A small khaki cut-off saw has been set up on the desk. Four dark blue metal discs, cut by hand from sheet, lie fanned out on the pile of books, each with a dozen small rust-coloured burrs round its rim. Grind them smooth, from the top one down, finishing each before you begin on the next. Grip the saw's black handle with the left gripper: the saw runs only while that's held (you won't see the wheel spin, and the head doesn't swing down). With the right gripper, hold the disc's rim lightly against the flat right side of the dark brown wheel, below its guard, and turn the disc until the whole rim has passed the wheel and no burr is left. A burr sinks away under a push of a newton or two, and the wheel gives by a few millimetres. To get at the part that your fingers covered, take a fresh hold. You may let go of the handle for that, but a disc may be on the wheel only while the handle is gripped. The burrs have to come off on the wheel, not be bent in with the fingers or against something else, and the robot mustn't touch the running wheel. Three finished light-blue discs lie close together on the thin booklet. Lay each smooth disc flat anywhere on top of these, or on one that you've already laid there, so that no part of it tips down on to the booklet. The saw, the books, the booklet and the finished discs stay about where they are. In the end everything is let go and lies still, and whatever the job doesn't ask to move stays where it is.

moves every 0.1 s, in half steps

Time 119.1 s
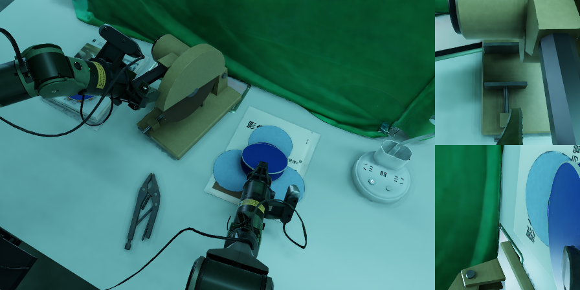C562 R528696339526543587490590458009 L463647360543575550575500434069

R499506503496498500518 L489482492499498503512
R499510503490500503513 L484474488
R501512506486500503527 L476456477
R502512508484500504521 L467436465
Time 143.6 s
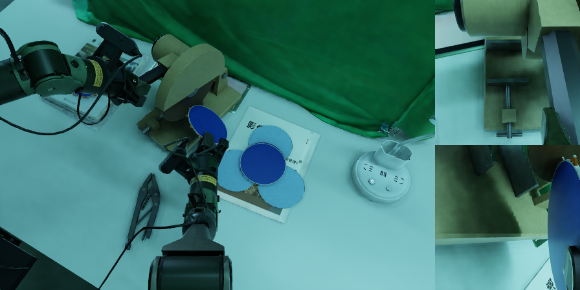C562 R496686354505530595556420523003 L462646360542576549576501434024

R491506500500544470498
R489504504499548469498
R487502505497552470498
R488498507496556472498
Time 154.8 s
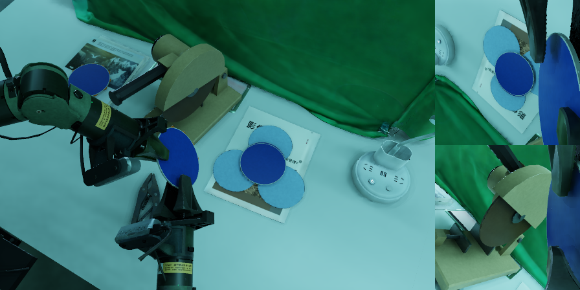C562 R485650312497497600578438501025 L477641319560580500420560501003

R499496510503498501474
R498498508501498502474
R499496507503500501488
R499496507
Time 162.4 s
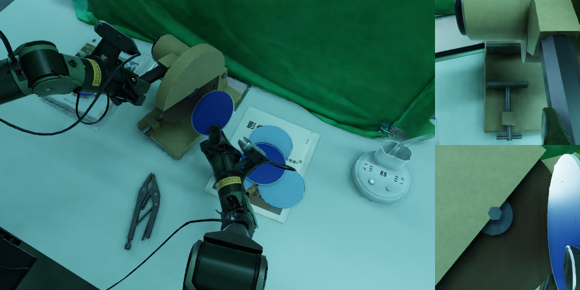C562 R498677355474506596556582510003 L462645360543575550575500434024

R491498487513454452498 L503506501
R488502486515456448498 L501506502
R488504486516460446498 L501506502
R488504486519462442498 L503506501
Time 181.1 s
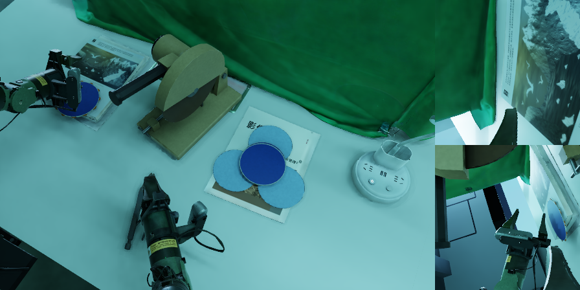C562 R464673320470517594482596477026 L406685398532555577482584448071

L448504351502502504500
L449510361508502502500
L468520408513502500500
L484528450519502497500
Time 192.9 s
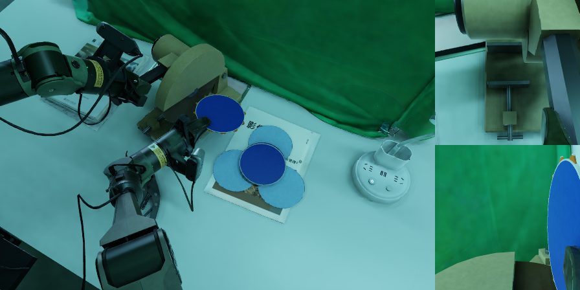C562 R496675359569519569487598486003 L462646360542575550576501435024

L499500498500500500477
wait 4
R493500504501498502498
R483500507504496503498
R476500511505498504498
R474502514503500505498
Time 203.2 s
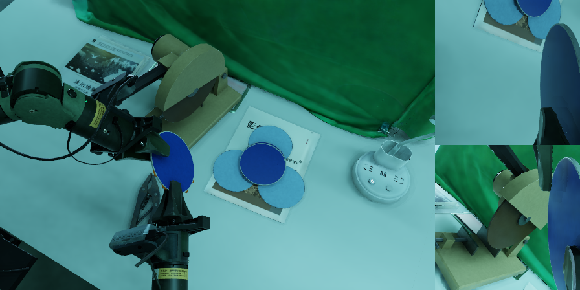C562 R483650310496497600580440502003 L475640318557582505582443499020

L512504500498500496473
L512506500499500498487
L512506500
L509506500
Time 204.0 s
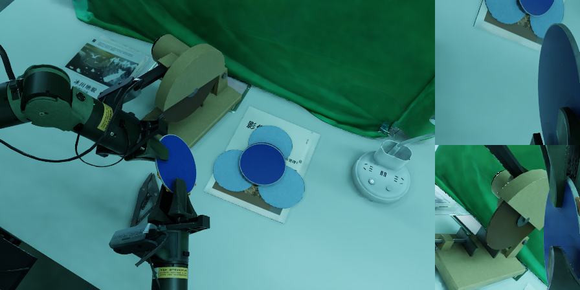C562 R483650310496497600580441501024 L477642318556583504583444499003

L498488501
R501504497 L497486499
R501504497 L497486499
R502504499 L497486499
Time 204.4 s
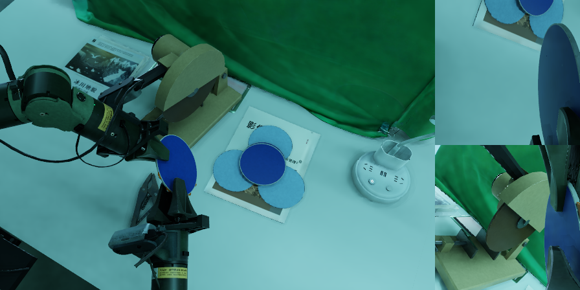C562 R482650310496496600580441501025 L477642318556582504583444499003

R500506488 L498490501
R499506478 L498492501
R500510459 L498496501
R500514445
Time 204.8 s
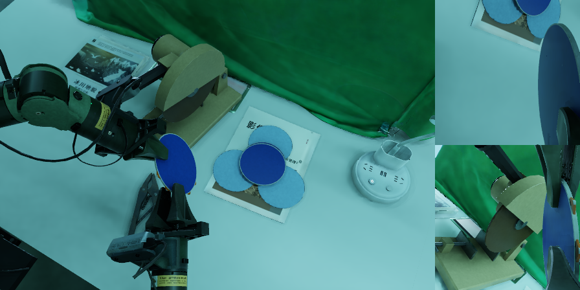C562 R482648306495495600580440501025 L477641318557582504582443499003

R502516449 L501498502511514499498
R505516459 L501500502521526500498
R505514477 L501500502544558501498
R502512487 L502500504563584502498
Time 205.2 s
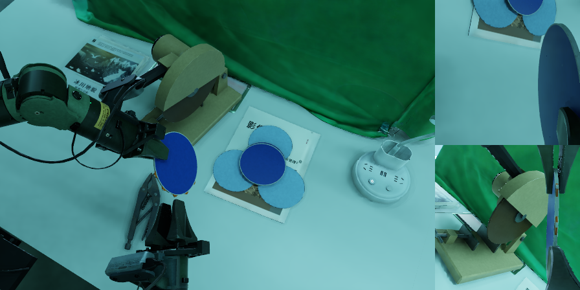C562 R483649300496496600580440501025 L477641318558581505580444476003

R502510495 L502500504580604504498
R501508497 L504500503587614505498
R501506497 L504500503589616504498
R501508497 L503500501591618505498
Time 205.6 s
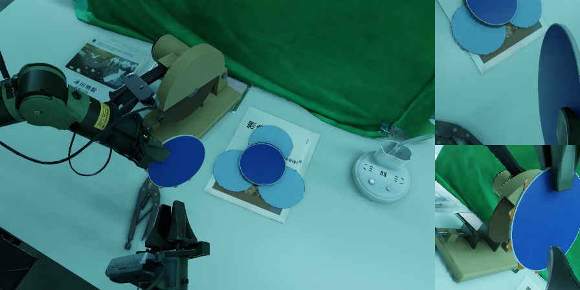C562 R483650299496496600580440501025 L477641318560580505544472415003

R501506497 L503502501591618505498
L502502499591620505498
L502502499591620505498
L501502497591618505498
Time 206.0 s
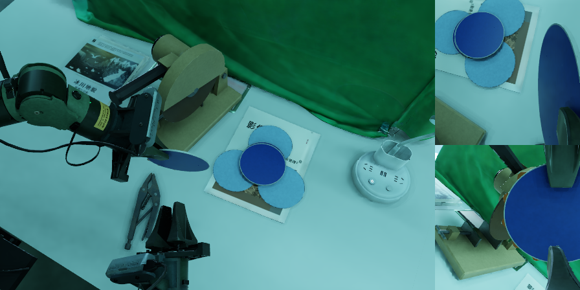C562 R483651299496497600580441501025 L477641318561579503479520404003

L501504497591618505498
L501504497590618506498
L499504498587614505498
L499504498584610504498
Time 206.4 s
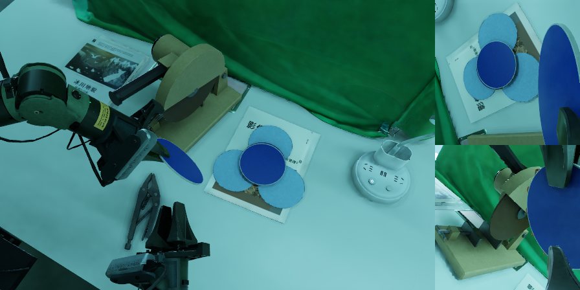C562 R483651299496497600580441501025 L477640319561579501429556457003

L499506498566586505498
L497506499549564503498
L498506501527536504498
L498506501513516502498
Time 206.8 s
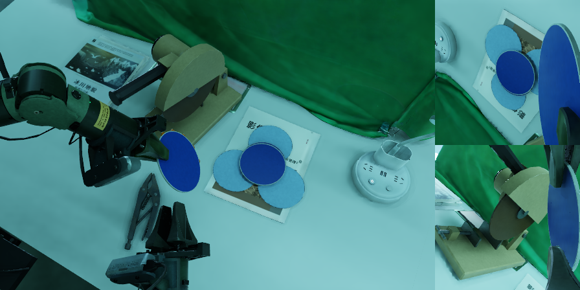C562 R483651299496497600580441501025 L477640319561579500421561499003

L498506501504506503498
L498506501
L498506501
L498506501
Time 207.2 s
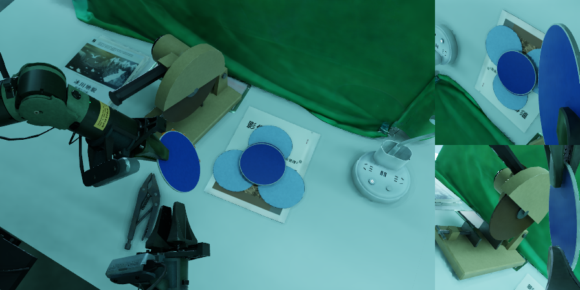C562 R483651299496497600580441501025 L477640319561579500421561501003

L498506501
L498504501
L498504501
L498504501
L498504501
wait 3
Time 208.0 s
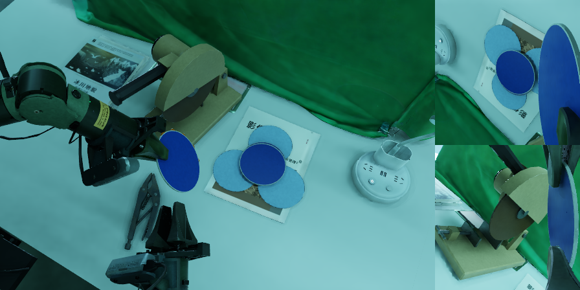C562 R483651299496497600580441501025 L477640319560580500420560501003

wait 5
R502498508
R506498515501502497500
R508496532
R507496546500500496500
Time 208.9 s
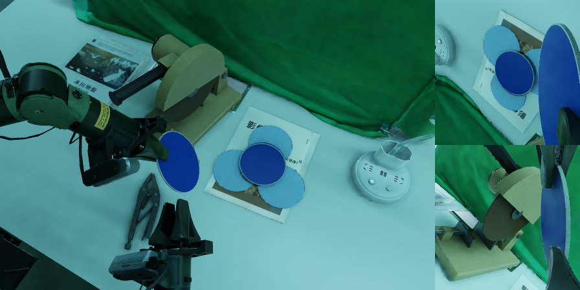C562 R485650301498495600579439499025 L477641319560580500420560501003

R503496555
R499504557
R498504547
R499504535
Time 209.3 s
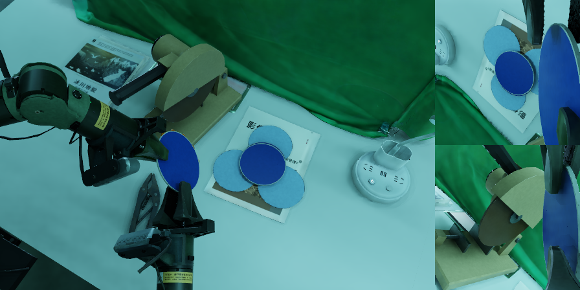C562 R485650309497496600578438500025 L477641319560580500420560501003

R498502522
R499504514
R499504510498500501475
R499506510498500501475
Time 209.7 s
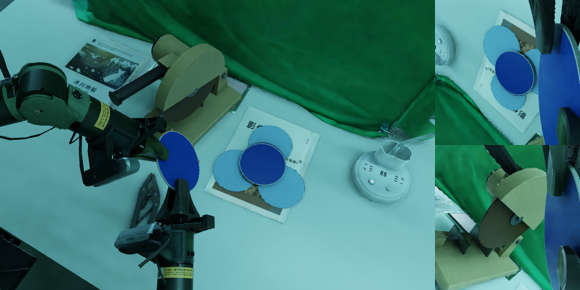C562 R485650310497496600579438500007 L477641319560580500420560501003

R499504507498500501489
R502502508
R501502506
R501502506
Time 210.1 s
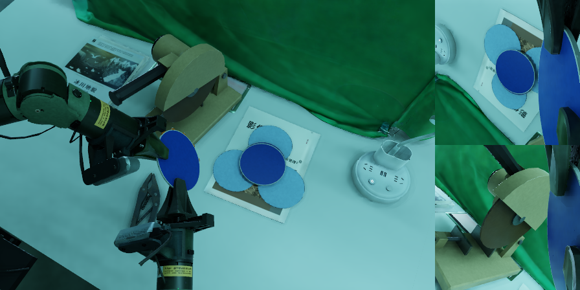C562 R485650311496496600579439501003 L477641320560580500420560502003

L500502496500498500524
L502500495499498498524
L500500496500500500516
R499494498
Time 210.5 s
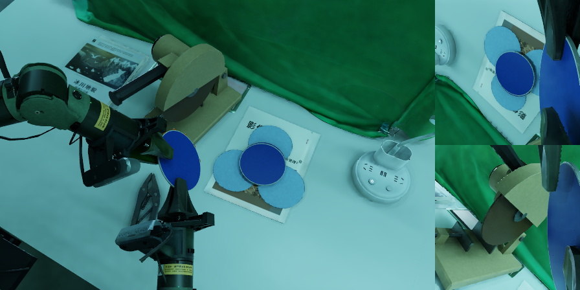C562 R485651311497498600579438501003 L477641319560580500420560500025

R499492498
R499492498
R499494498
R499494498 L495494503
R499494498 L488484502
R499496498 L475470504497494499500
R499496498 L462458509494488501500
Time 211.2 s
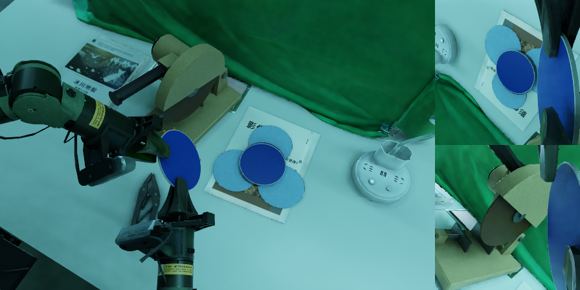C562 R485651311497497600579438501003 L475638319561579500421561500025

L458458527482462501527
L459464545472438499527
R503500510500502509498 L463478566460410494514
R506500519499506519498 L467490582453392489500
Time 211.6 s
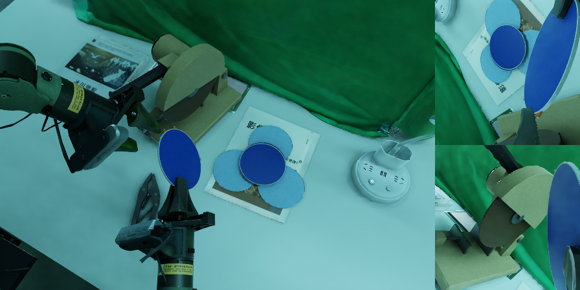C562 R485650311497497600579439500003 L470633324561579508426560471051

R517502543500514541498 L468494588447380483500
R526506564499520560498 L469498590447378479500
R534512579500526580498 L471498589448378471500
R537514585506532590498 L470496587450378466500
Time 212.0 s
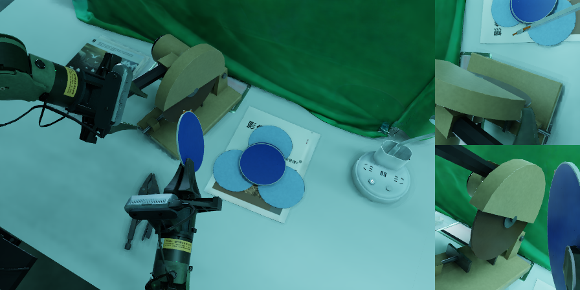C562 R489650322511498599595469489003 L464632338556578528478547414051

R536524583511534594498 L469502581451380461500
R537530580513536595498 L468506579453382460500
R536534574519536594497 L471516573456388458500
R531536570523536592498 L476524568459394458500
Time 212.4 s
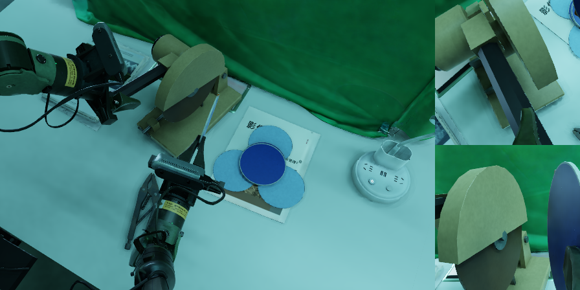C562 R494654336532502595592523468003 L459634348549576543545521413051

R527542563528536589498 L488536561467416465500
R525546559530538588498 L501546556474434473500
R522550554533538587498 L515554549485462485500
R520554549537540585498 L523558542492480493500
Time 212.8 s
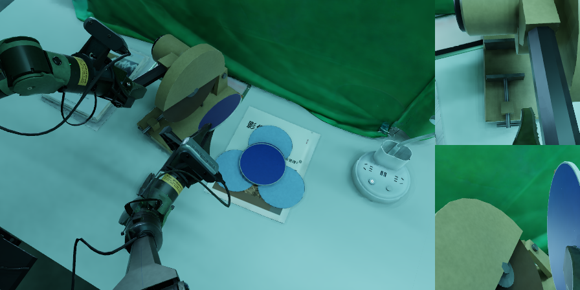C562 R498660347550507586559569459003 L459640356543576549574501433051

R516558542541540583498 L521546534498492496500
R512560539542542582498 L516534525
R506562536541540576498 L510518518
R500562534541538571498 L507510512
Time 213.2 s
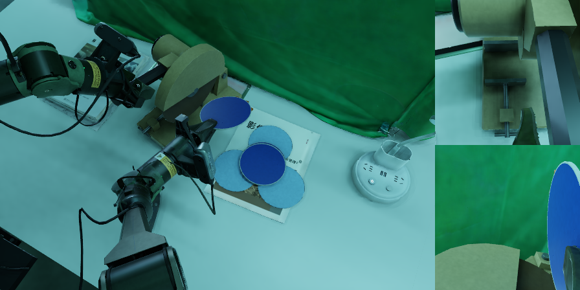C562 R500667353563514576517593469003 L462645359543576549575500434051

R491552530534528554498 L503508510501498502460
R483542527528520539498 L502508508501498502460
R479526520516510521498 L502506508500498500463
R481516515509504509498 L505504504500500500477
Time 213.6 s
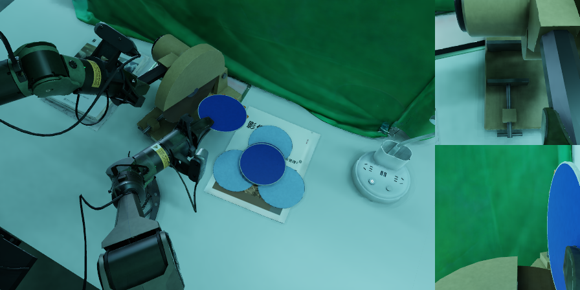C562 R497674359569520569487598486003 L461645359542576550576501435024

R489508508 L505504504500500500477
R496506505 L505504504500500500477
R498506501 L505504504
R500508500 L505504504
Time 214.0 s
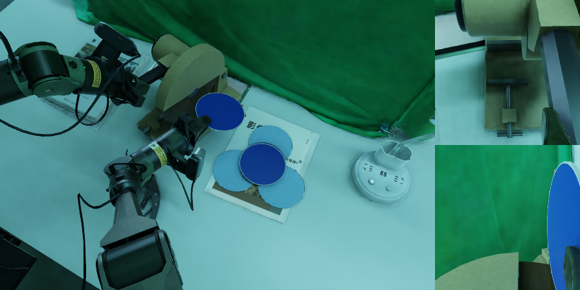C562 R496674359569519570486598487003 L461645359542576550576501435024

R500508500 L505504504
R500508500 L505504504
R498506501 L505502504
L505502504
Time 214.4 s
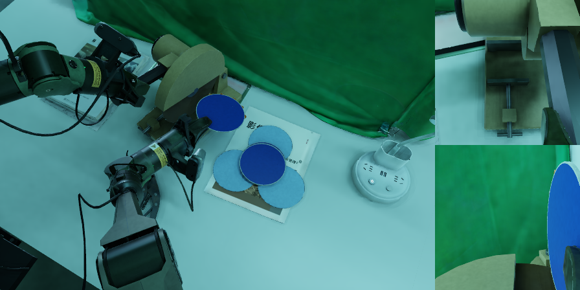C562 R497675359570519569486598487003 L461645359542576550576501435024

L505502504
L505504504
L505504504
L505502504
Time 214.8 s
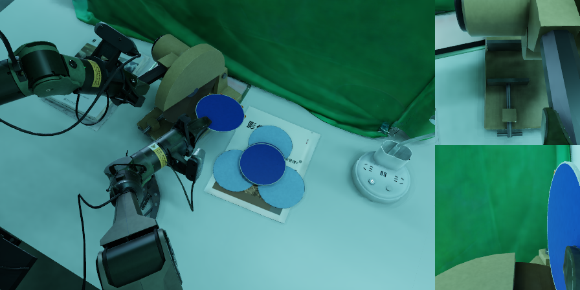C562 R496675359570519569487598487003 L461645359542576550576501435024

L505502504
L505502504
L505504504
R492500502500498500498 L505502504
R484500504500496500498 L505502504
R479500507502498504498 L505504504
R477498512 L505502504
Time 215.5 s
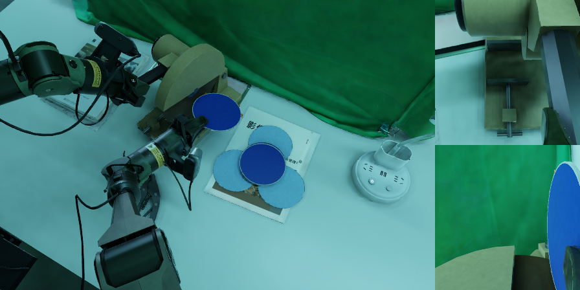C562 R494675360569519570487598487003 L461645359542576550576501435024

R483498511504498503498 L505504504
R490500507503494501498 L505502504
R494500506502480495498 L505504504
R496500505502470487498 L505504504
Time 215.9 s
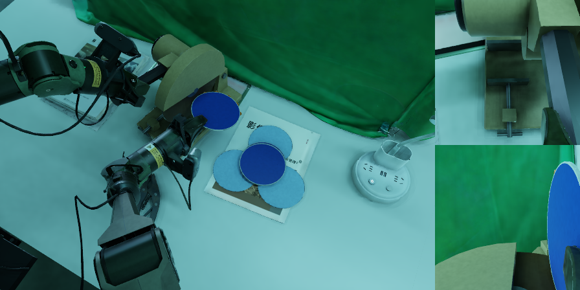C562 R494675360567516573490599488003 L461645359542576550576501435024

R502496504500454479498 L505502504
R503492505500444475498 L505504504
R505488502499438473498 L505502504
R504486500500436470498 L505502504
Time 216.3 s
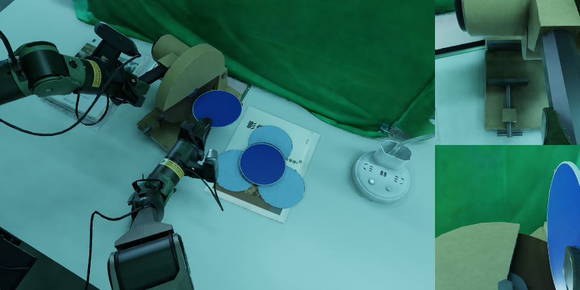C562 R496675360546507588508599488003 L461645359542576550576501435024

R503486496499438469498 L505502504
R502486495499440469498 L505504504
R502488492499442469498 L505502504
R503490489499444469497 L505502504
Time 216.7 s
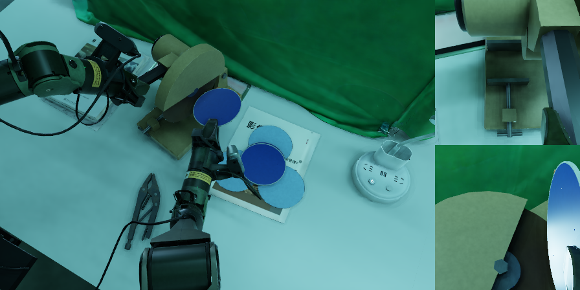C562 R499675359516504599528596492003 L461645359542576550576501435024

R500492488501444468498 L505504504
R500490487504446466498 L505502504
R499490485505448463498 L505502504
R496494484506450460498 L505502504
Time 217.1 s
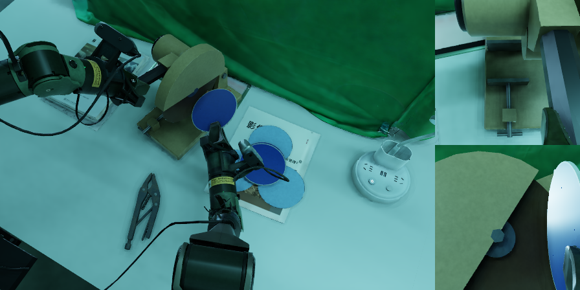C562 R499675356486504599546589503003 L461645359542576550576501435024

R495498487507454458498 L505504504
R494498489509454454498 L505504504
R495500491511456449497 L505504504
R493502490515458444497 L505502504
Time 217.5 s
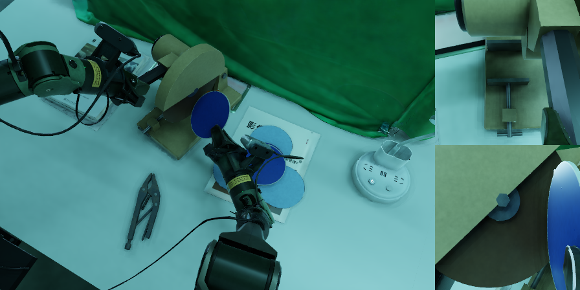C562 R499676354462507592564574520003 L461645359542576550576501435024

R493504490518464440498 L505502504
R491506491519466439498 L505502504
R490506494520470437498 L505502504
R493508495522474436498 L504504503
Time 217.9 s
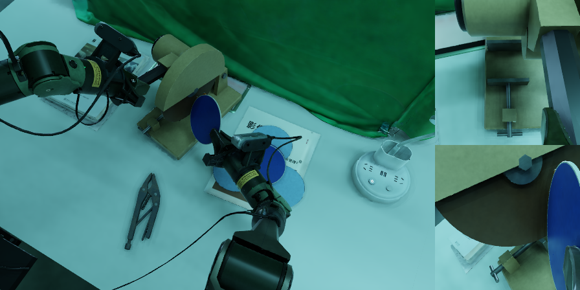C562 R498678352448514584578547541003 L461645359542576550576501435024

R494508497525482434498 L505502504
R495510498526488431497 L505504504
R496510500526494431498 L505502504
R496506502528498430498 L505502504
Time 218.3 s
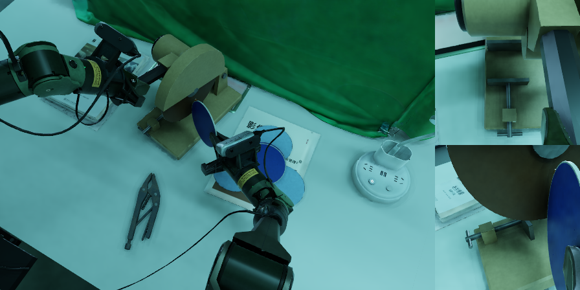C562 R498681351447522582585510552003 L461645359542576550576501435024

R494506501526502431498 L505502504
R494508501525506434498 L505504504
R496506505524512435498 L505502504
R498506505523516437498 L505502504
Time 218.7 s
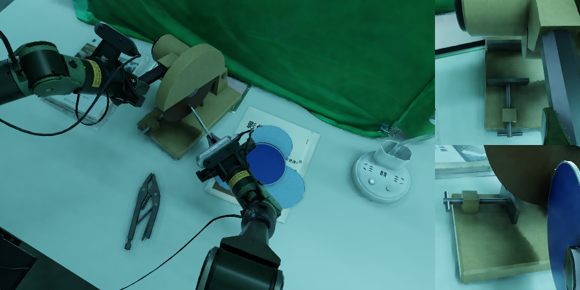C562 R497683351457528586581471551003 L461645359542576550576501435024

R499504507519518439498 L505502504
R502504508519522442498 L505502504
R502502508515524444498 L505504504
R504502507512528448498 L505502504
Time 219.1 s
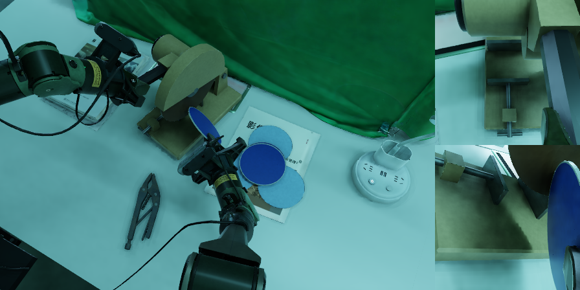C562 R497685353472530591572444541003 L461645359542576550576501435024

R501500506509530454498 L505502504
R501500506507534458498 L505502504
R497500504504538461498 L505502504
R496502502503540464498 L505502504
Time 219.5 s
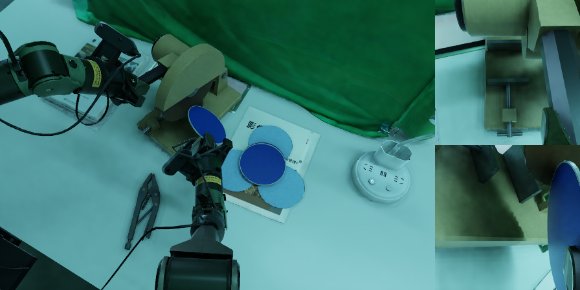C562 R496686354498530595559423526003 L461645359542576550576501435024

R494504501500542466498 L505502504
R494506501499544469498 L505504504
R491504505497548470498 L505502504
R489502506497552470498 L505502504
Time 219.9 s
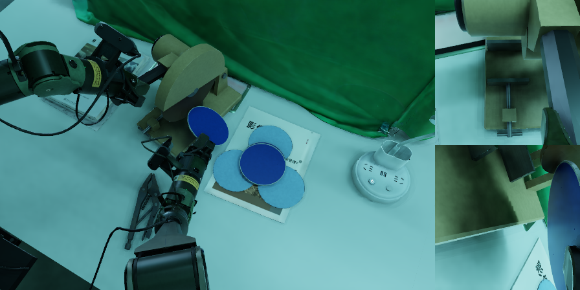C562 R494687354526529592548413514003 L461645359542576550576501435024

R489498508496556472498 L505502504
R487496509497558474498 L505502504
R489492508497552479498 L505504504
R489488508499544485498 L505502504
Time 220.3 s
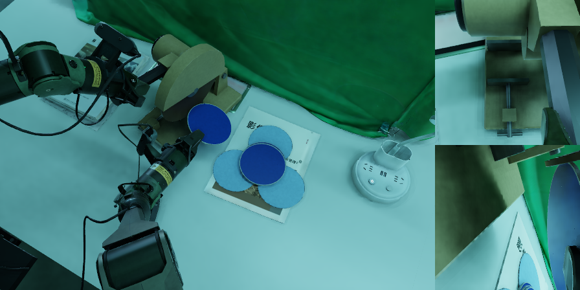C562 R493686356556523580535407502003 L461645359542576550576501435024

R492488507500530491498 L505502504
R494488506500520496498 L505504504
R496490505502508499498 L504504503
R496492505501500502498 L505502504
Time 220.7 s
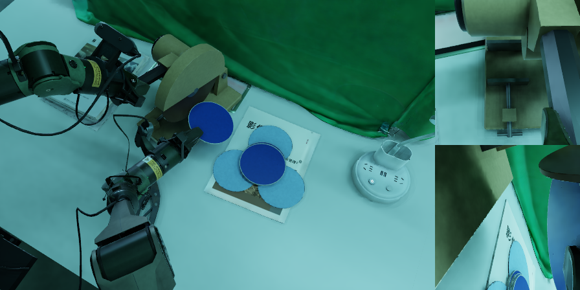C562 R492685356565521573531405499003 L461645359542576550576501435024

R504492498 L505504504
R510494493499498503498 L505502504
R519494485496500502498 L505504504
R523492480496502502497 L505502504
